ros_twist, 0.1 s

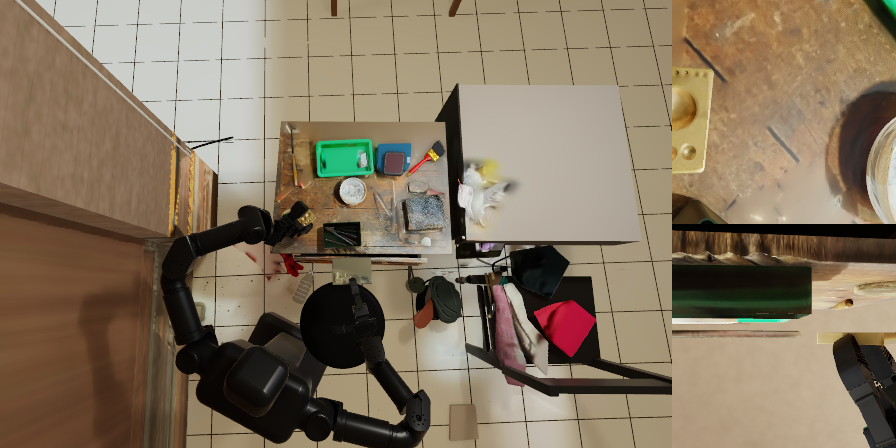R 448 -142 60, 76 64 0, 1 0 100, 4. L 585 143 71, 47 -17 -86, -33 -94 1, 54. Camera 393 -97 1499, 16 8 -98, 44 -90 0

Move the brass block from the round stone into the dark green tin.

right_twist: {linear: {x: 0.000, y: 0.000, z: 0.000}, angular: {x: 0.00, y: 0.00, z: 0.00}}
right_gripper: {position: 0.000}
left_twist: {linear: {x: 0.030, y: -0.228, z: -0.014}, angular: {x: -0.09, y: 0.06, z: 1.53}}
left_gripper: {position: 0.012}
